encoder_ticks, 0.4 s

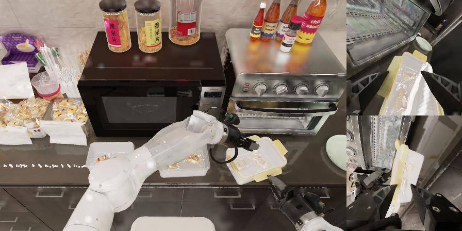R joints -147 -35 121 -116 129 14 7, 400 -343 61, 90 34 -28, -17 -31 -94, 32. L joints 15 -95 -10 -47 -95 39 -5, 539 -283 99, 22 -79 -57, -74 -52 43, 76. Camera 0 3 854, 66 1 -75, 2 -100 1
372,1651,3428,732,3521,2204,2131,32,2214,966,1930,1510,973,2497,1993,76

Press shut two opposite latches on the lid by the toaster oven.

394,1697,3395,749,3439,2166,2141,32,2237,969,1935,1483,973,2483,2014,76
